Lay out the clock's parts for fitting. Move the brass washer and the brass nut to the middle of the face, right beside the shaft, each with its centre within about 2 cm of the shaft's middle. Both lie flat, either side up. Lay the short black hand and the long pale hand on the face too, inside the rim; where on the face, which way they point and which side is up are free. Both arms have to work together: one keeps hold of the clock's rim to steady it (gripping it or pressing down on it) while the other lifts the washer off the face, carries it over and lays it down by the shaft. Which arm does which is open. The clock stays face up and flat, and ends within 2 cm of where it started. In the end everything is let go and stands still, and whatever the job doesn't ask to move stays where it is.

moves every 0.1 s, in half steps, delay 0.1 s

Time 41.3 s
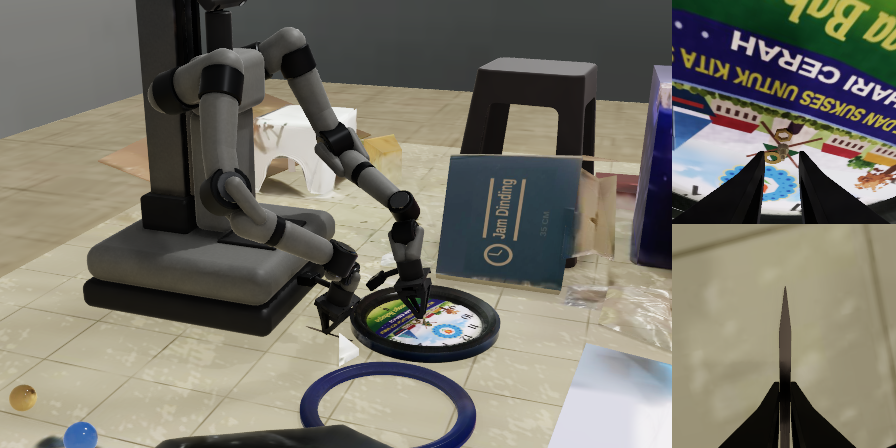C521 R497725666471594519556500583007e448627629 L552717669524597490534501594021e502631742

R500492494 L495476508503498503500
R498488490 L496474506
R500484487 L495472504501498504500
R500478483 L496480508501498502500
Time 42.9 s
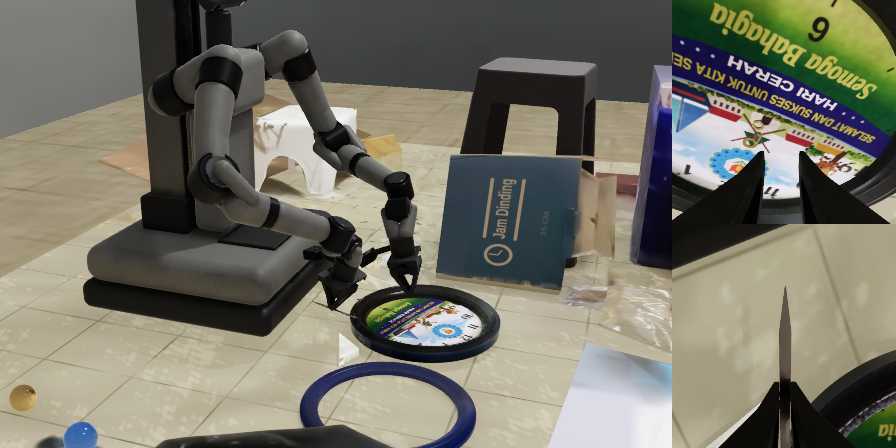C521 R500709664475594523566499575007e443618621 L547707677519598493525502597021e501633756

R506490493498504501500 L483502528501494504500
R510490492496506501500 L482504532501494504500
R510490492498506501500 L483504530501494504500
R511488494498506501500 L483504530501494504500
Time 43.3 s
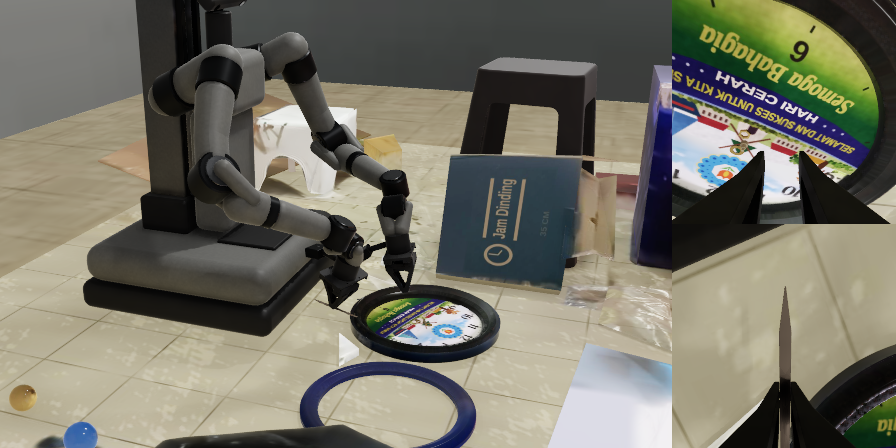C521 R501708664475594524568499573007e444617621 L544706682517598494521502598021e499634762

R509488496 L485502529501494504500
R508490493 L491502521
R511492494497506499500 L493502520501494502500
R518492496498508501500 L489500521500492504500
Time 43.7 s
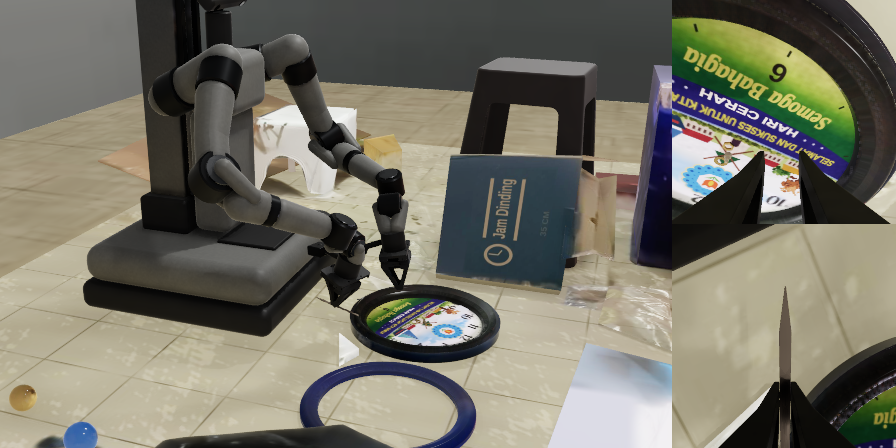C521 R502707664475594524570500572007e444617621 L541707687516599495518502598021e497634767

R520492497500508500500 L485502527500494504500
R521494494500508500500 L486504531501494504500
R521492499500508500500 L483504530501494504500
R521492499499508498500 L485502529501492504500
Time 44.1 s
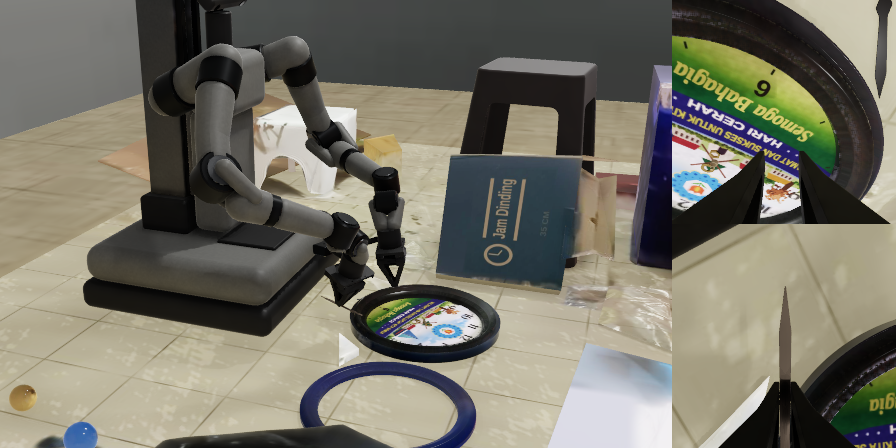C521 R505707664476594526573500568007e444617621 L538707691513599496514502599021e495634771

R523492498497508499500 L485502529501492504500
R518494497 L491502521
R520494501500506500500 L490502519501496502500
R525496497500510500500 L487500522501494502500
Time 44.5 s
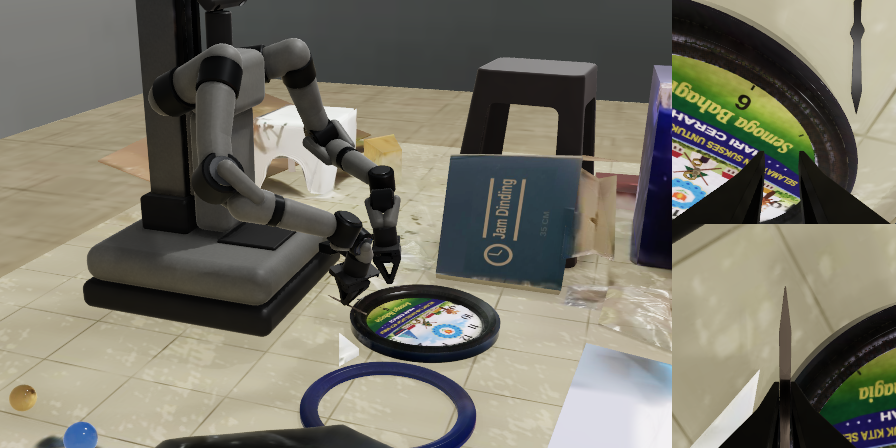C521 R508706665478594526576500565007e446618622 L535707696512599497510502600021e494634776

R529496498500512500500 L485500529501494504500
R528496500500510500500 L484502532501494504500
R527496503498510501500 L486502531501492504500
R528496500498512501500 L483502530500492504500
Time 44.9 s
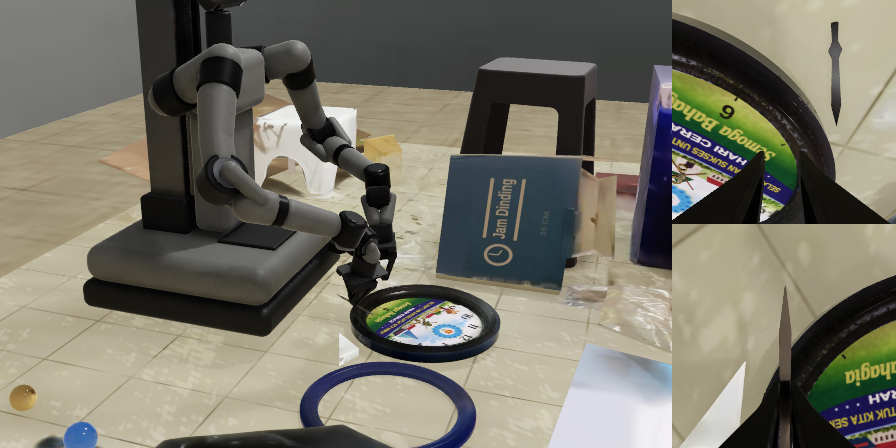C521 R513706665480594528581500559007e447619623 L533707700510599497505502600021e492633780

R529496502501512502500 L483502530501494504500
R519496499501506502500 L490502519
R520496501500506500500 L490502514501496502500
R526496501500510500500 L490502519499494503500
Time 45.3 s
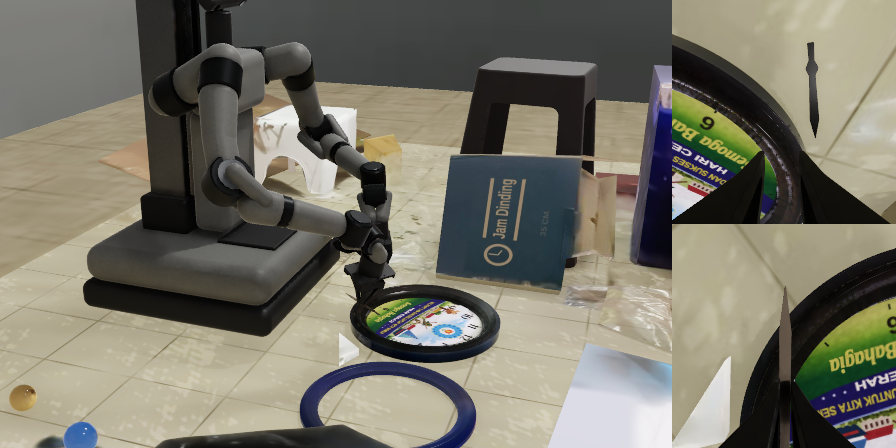C521 R517706665481594529584500554007e450620625 L530707705508600498502502600021e490632785

R534496500500514500500 L486504526500494504500
R533498503500514500500 L486506526501494504500
R531496503500514500500 L485502523500494504500
R524496502500510500500 L489502515e499486515
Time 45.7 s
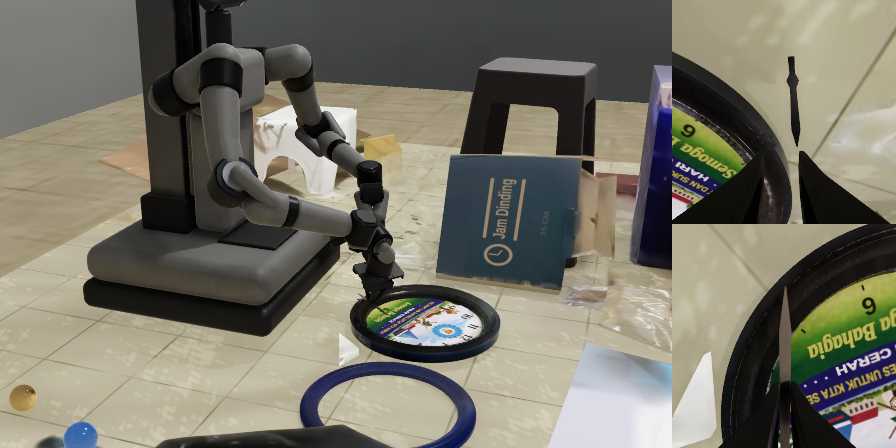C521 R523706666485594530589500546007e452621627 L527708710505600499498501600021e488631788

R522502500501510502500 L493506515501496502500
R523508500501512502500 L492510514
R527510503500512500500 L492512512499496503500
R521516505500510500500 L492516507
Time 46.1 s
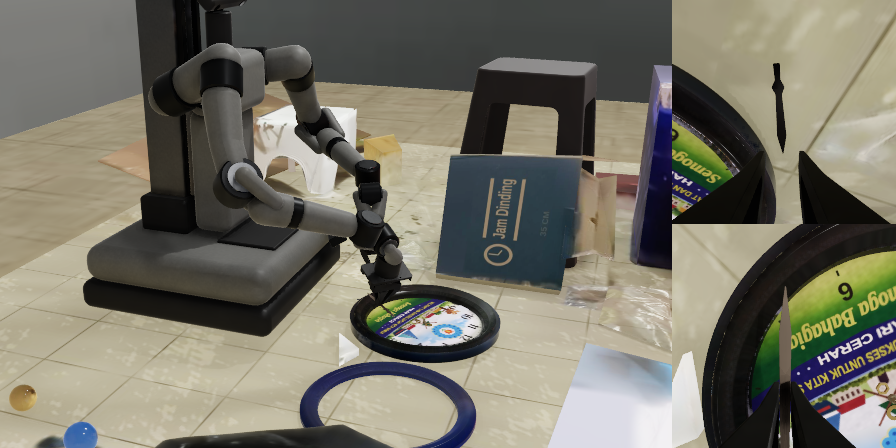C521 R528707666486594532592500540007e454623629 L527709713505600500495500600021e488629790

R516518503500510500500 L493520505499496503500
R513518500500510500500 L497520503499494503500
R510514498500508500500 L497518503
R507514497 L499516498
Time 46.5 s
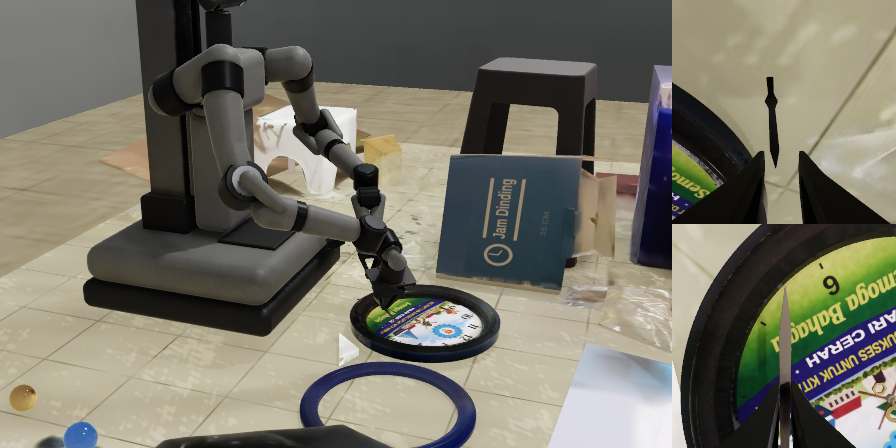C521 R530710667488594533594500534007e456625632 L525712714502600500492501600021e487630790

R504514499 L502516495
R502514499 L502516495501498502500
R502512499 L500514494
R504510499 L500512496
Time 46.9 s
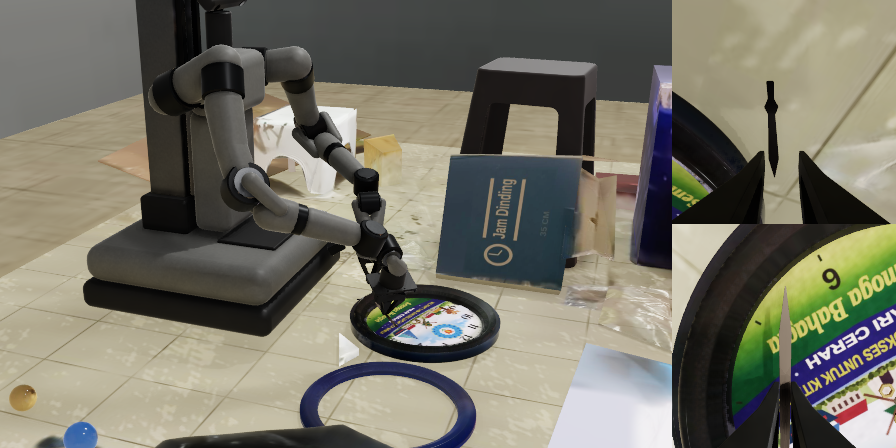C521 R531714667488594533595501532007e457626633 L525715714502600500490500600021e486631789

R504508499 L503510497
R504508500 L501512497
R502508499 L500510494
R502506499 L498510494498500501500
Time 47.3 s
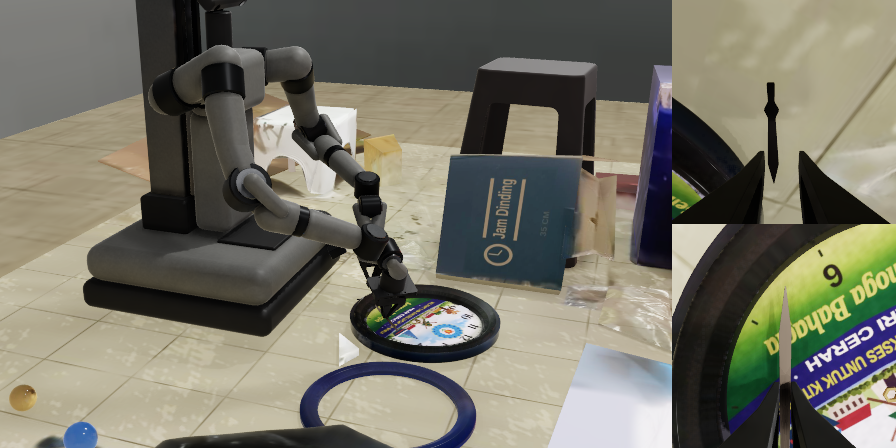C521 R531716667488594533595501532007e458627635 L526717714502600500489500599021e486633788

R502508499 L499510496
R504508499 L499512496
R504508499 L501512497
R504508499 L500510496
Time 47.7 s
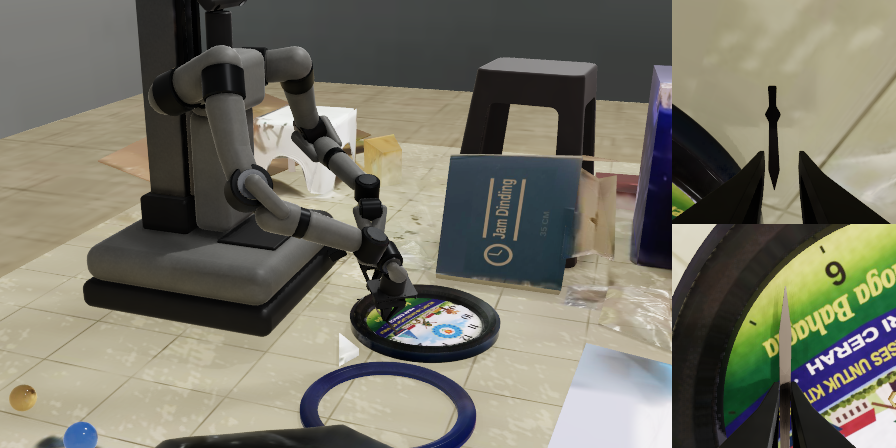C521 R531717667488594533595501532007e458627636 L526719713501600500489500599021e486633787

R502508499 L500510496
R503508501 L500510496498500501500
R502506499 L499508496
L499506498
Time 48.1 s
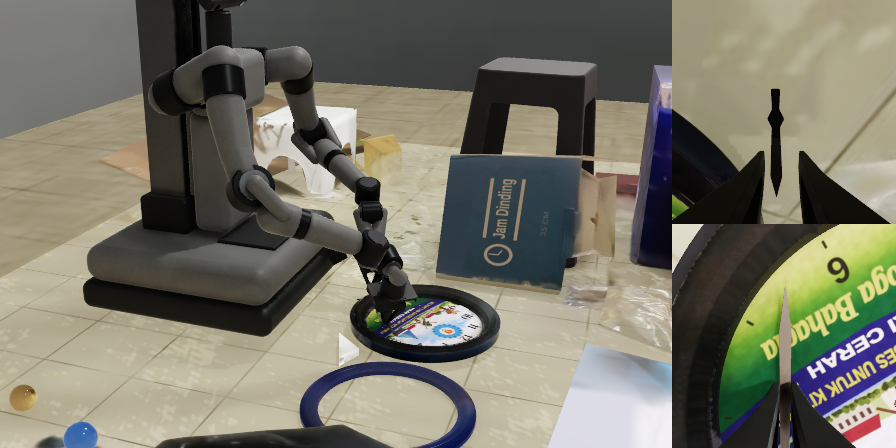C521 R531719667488594533595501532007e459628637 L526721713501600500488501599021e486634786

hold
hold
hold
hold
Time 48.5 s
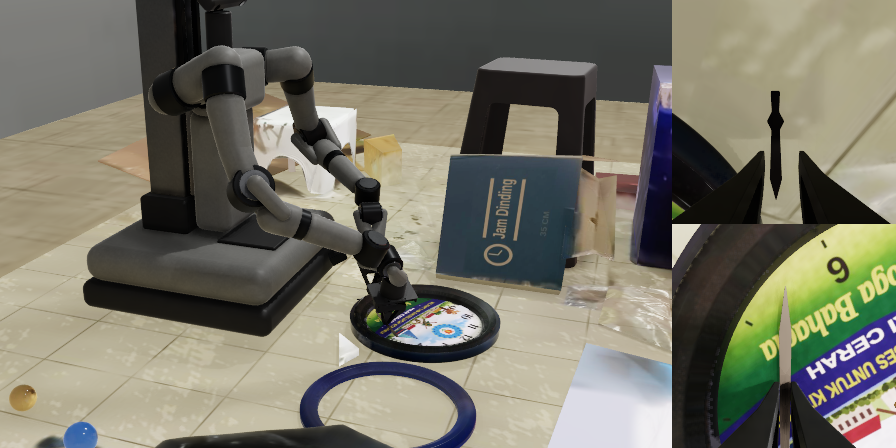C521 R531719667489594533595500532007e459628637 L526721713501600499488501599021e486635786

hold
hold
L502504499
L501506497501502502500
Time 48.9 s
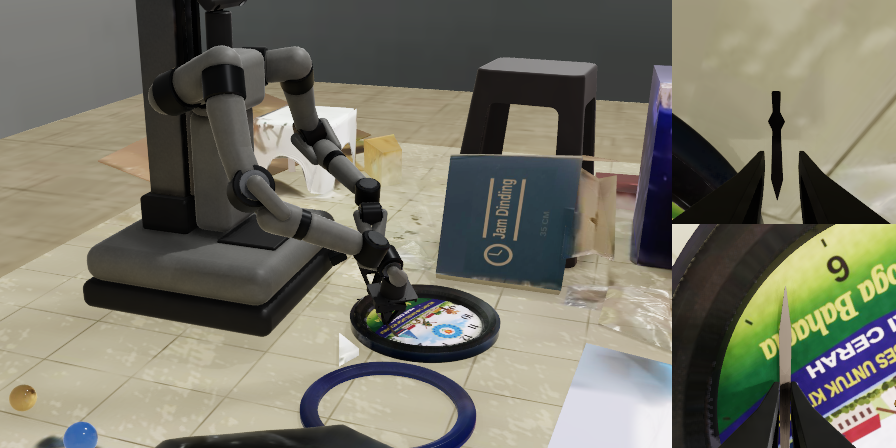C521 R531719667489594533595500532007e459628637 L526721713501600499489501599021e486635786

L501508497
L503506497
L506506498
L506506498
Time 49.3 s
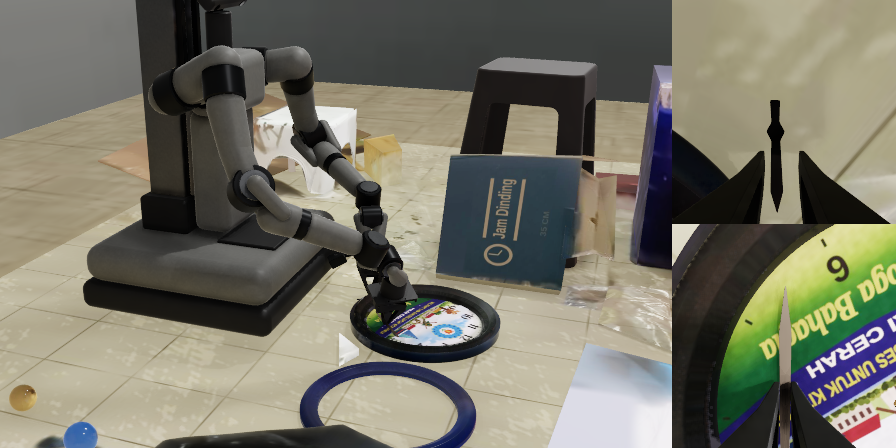C521 R531719666489594533595500532007e459628637 L525724713499600500489500599021e486636784

L504506499
L506504498
L504504499
L504504499
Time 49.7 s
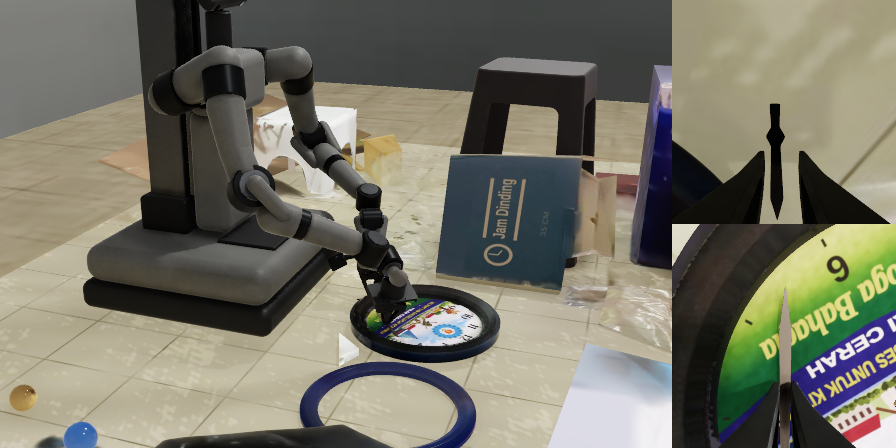C521 R531719667489594533595500532007e459628637 L525725713499600500489500599021e486636783

L504504499
L502504499
L502502499
L504502499
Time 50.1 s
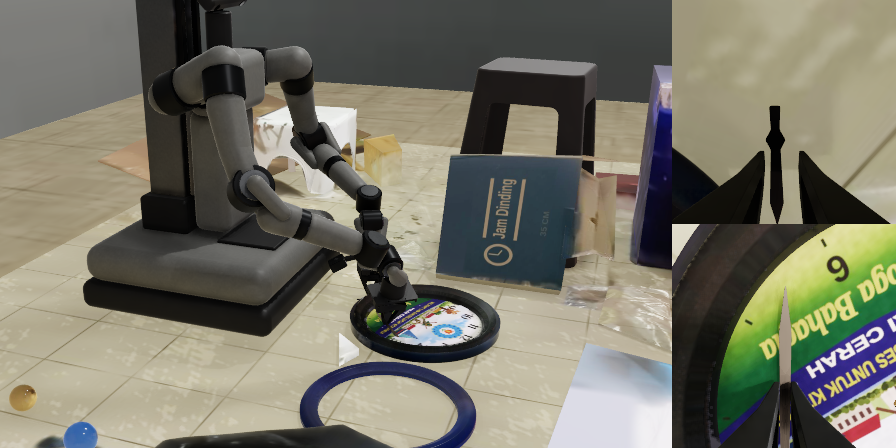C521 R531719667489594533595500532007e459628637 L525726713500600500489500599021e485637783

L500500500
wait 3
L498504501
L498506501
L497504499500500500495
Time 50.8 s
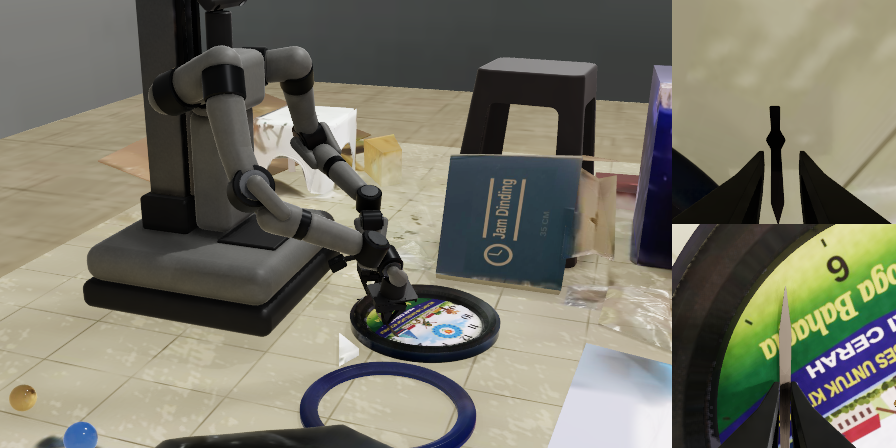C521 R531719667489594533595500532007e459628637 L525726712500600500490500599022e485637783

L498504501500500500495
L498504501500500500490
L497504499500498500491
L497500499498498501492
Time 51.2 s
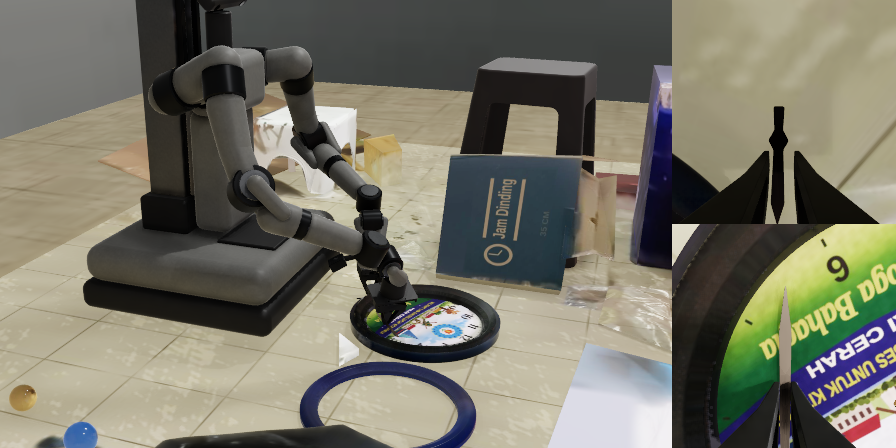C521 R531719666489594533595500532007e459628637 L525726713500600500491500600015e486637783

L496500495498498501495
L496498495498498501495
L496498495498498501495
L497500497498498501495
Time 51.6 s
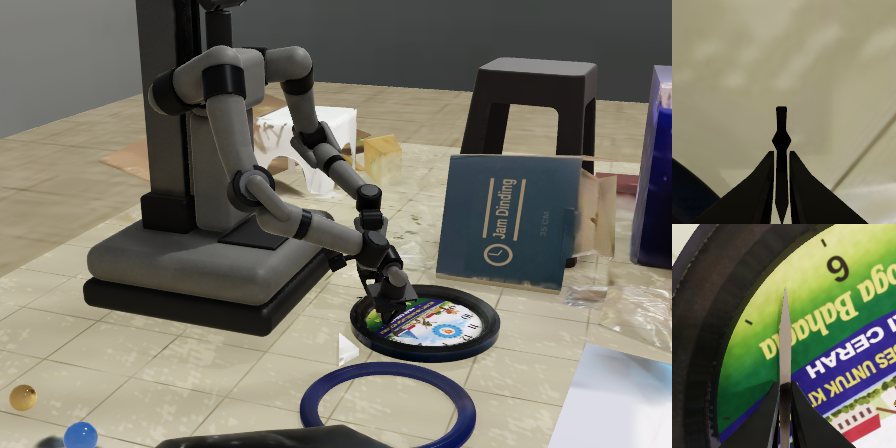C521 R531719666489594533595500532007e459628637 L525726714500600501491499600009e485636783

L497502497498498501505
L497502497
L497500497
L496500495
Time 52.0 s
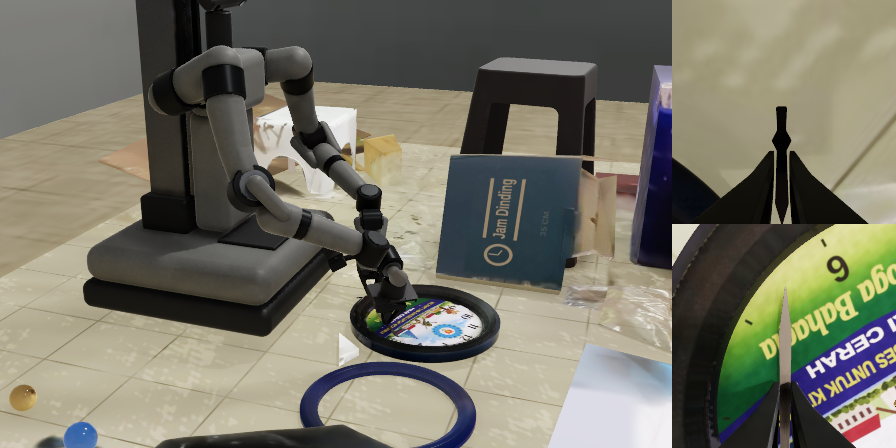C521 R531719666489594533595500532007e459628637 L525726714500600501491499600009e485636783

L497500497
L497500497
L497502497
L497502497
R500500500500500500514 L499488496
R500500500498500501511 L500476494
R500500500500500500507 L503468497500496500500
L506470504
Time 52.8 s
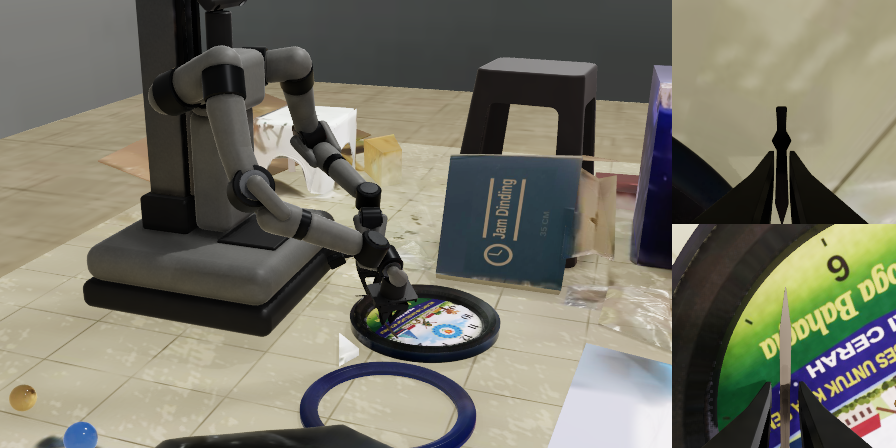C521 R531719666489594533595500532017e459628637 L525724712499600499491501600009e485636784

L508468504
L510468503
L513466501501496497500
L511472502
